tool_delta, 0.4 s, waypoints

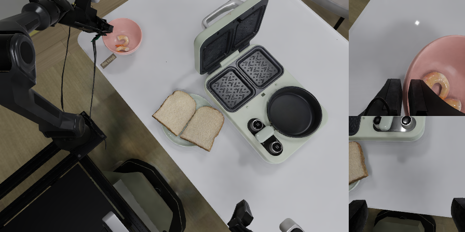R 172 520 -88, 24 83 50, 69 21 -69, 82. L -232 688 491, 34 87 36, 90 -19 -40, 5. Camera 770, 0 97 26, 100 0 0

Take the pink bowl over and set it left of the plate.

R500499497500500500501 L490507505495496497495
